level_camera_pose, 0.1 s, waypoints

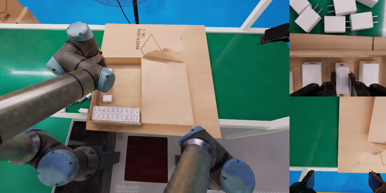R 369 323 290, 3 86 51, -100 1 4, 87. L -231 670 373, 0 100 0, 1 0 100, 22. Camera 750, -2 93 36, 100 2 0
R592581322503586551400501504087 L442667343500600500501500600022

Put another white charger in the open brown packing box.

L442669343500600500501500600000
